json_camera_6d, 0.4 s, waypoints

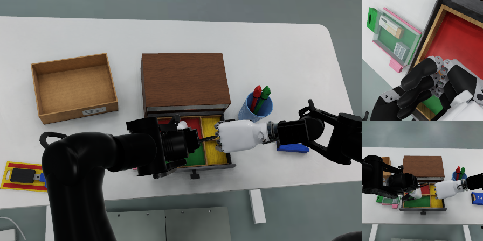R 132 70 938, -15 46 87, -98 5 -19, 5, tips -44 128 181, -48 159 200, -49 123 148, -68 130 138, -87 137 128. L -53 90 905, -56 53 64, 63 -22 74, 0, tips 37 122 188, 39 159 197, 43 125 148, 65 130 140, 85 134 133. Camera 911, 17 -35 -92
{"right": {"position": [0.132, 0.070, 0.938], "rotation": [0.137, 0.885, -0.445, -0.979, 0.055, -0.194], "gripper": 0.005, "thumb": [-0.044, 0.128, 0.181], "index": [-0.048, 0.159, 0.200], "middle": [-0.049, 0.123, 0.148], "ring": [-0.068, 0.130, 0.138], "little": [-0.087, 0.137, 0.128]}, "left": {"position": [-0.053, 0.090, 0.905], "rotation": [-0.534, -0.818, 0.215, 0.634, -0.219, 0.742], "gripper": 0.000, "thumb": [0.037, 0.122, 0.188], "index": [0.039, 0.159, 0.197], "middle": [0.043, 0.125, 0.148], "ring": [0.065, 0.130, 0.140], "little": [0.085, 0.134, 0.133]}}

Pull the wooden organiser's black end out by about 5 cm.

{"right": {"position": [0.131, 0.070, 0.938], "rotation": [0.138, 0.885, -0.444, -0.979, 0.055, -0.195], "gripper": 0.000, "thumb": [-0.044, 0.127, 0.181], "index": [-0.048, 0.159, 0.200], "middle": [-0.049, 0.123, 0.148], "ring": [-0.068, 0.130, 0.138], "little": [-0.087, 0.137, 0.128]}, "left": {"position": [-0.062, 0.090, 0.902], "rotation": [-0.535, -0.817, 0.214, 0.632, -0.219, 0.743], "gripper": 0.000, "thumb": [0.037, 0.122, 0.188], "index": [0.039, 0.159, 0.197], "middle": [0.043, 0.125, 0.148], "ring": [0.065, 0.130, 0.140], "little": [0.085, 0.134, 0.133]}}
